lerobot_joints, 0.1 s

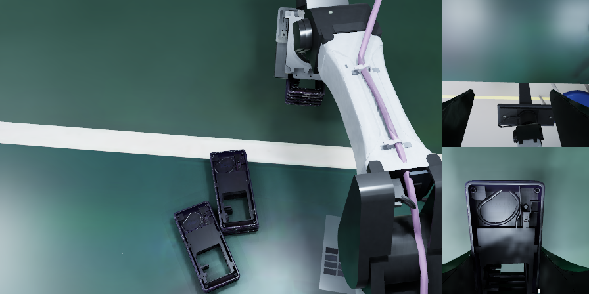R joints 11 141 129 -47 6 10, 565 -129 80, 53 -1 -85, -1 -100 0, 55. L joints 12 86 110 -88 4 10, 273 280 310, 43 1 -90, 1 -100 -1, 87. Camera 69 -33 809, 44 3 -90, 7 -100 0
{"right_j1.pos": 11.4, "right_j2.pos": 141.0, "right_j3.pos": 129.1, "right_j4.pos": -46.9, "right_j5.pos": 6.4, "right_j6.pos": 10.1, "right_grip.pos": 63, "left_j1.pos": 11.9, "left_j2.pos": 86.5, "left_j3.pos": 109.6, "left_j4.pos": -88.1, "left_j5.pos": 4.4, "left_j6.pos": 10.3, "left_grip.pos": 100}

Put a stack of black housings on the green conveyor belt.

{"right_j1.pos": 11.1, "right_j2.pos": 143.4, "right_j3.pos": 125.0, "right_j4.pos": -42.8, "right_j5.pos": 5.7, "right_j6.pos": 10.0, "right_grip.pos": 58, "left_j1.pos": 11.9, "left_j2.pos": 86.5, "left_j3.pos": 109.6, "left_j4.pos": -88.1, "left_j5.pos": 4.4, "left_j6.pos": 10.3, "left_grip.pos": 100}
